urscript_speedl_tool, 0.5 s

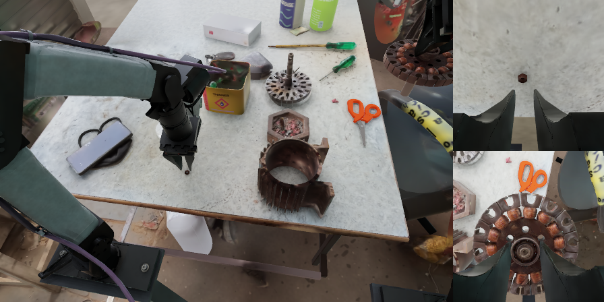R 319 289 407, -1 78 62, 100 0 2, 30. L -137 528 351, 1 99 14, 99 0 -11, 20. Camera 564, -6 81 59, 100 8 0

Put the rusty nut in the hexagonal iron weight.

speedl(in_tool([0.000, 0.000, 0.000, 0.00, 0.00, 0.00]), a=5) # right
rq_move(255) # right
speedl(in_tool([0.001, 0.000, 0.044, -0.01, 0.00, -0.01]), a=5) # left
rq_move(163) # left
